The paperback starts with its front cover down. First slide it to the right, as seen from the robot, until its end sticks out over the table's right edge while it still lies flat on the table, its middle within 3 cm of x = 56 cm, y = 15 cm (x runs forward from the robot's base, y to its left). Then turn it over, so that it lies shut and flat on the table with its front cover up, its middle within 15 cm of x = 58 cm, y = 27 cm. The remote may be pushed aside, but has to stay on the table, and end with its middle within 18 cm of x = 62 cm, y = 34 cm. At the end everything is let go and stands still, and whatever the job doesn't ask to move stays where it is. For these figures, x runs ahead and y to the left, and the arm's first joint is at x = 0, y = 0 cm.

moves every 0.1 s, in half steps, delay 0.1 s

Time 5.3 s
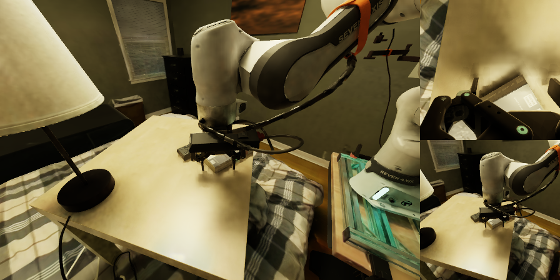C534 R499580327502600499400502498088e609476352

R506502539
R515500552501492504500
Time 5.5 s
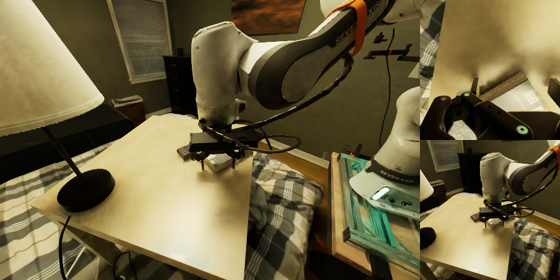C534 R499581329502600500400502499088e609476353

R523498561501486504500
R534496574501480504500
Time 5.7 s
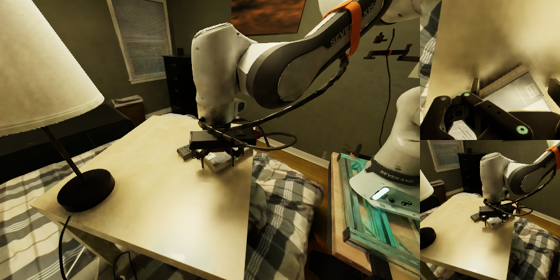C534 R499581332502600500400502498088e609476353

R541494581501478504500
R546494589501476504500
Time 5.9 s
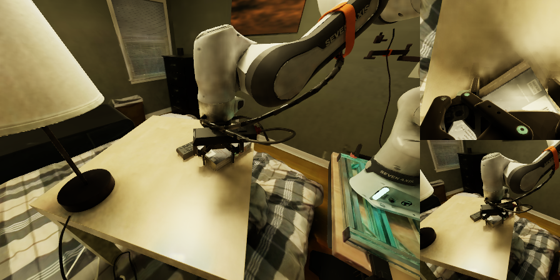C534 R500582336502600500400502494088e611476354

R552494590499476506500
R556494593498474504500
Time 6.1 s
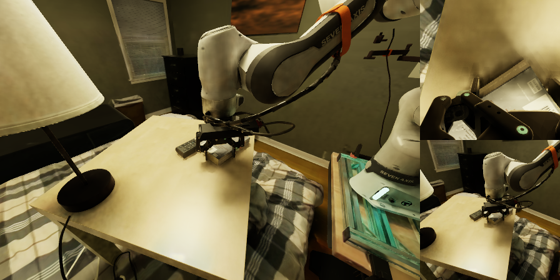C534 R502581342502600501401502489088e613475355

R559494593498474504500
R561494594498472504500
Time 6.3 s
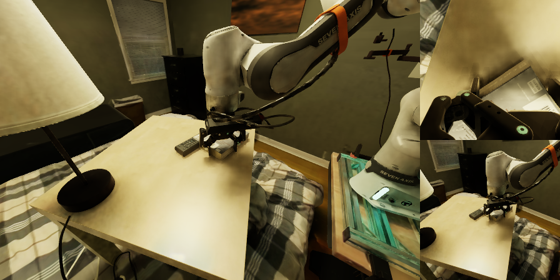C534 R504581349502600500402502483088e615473356

R563494593498472504500
R562496588499472506500
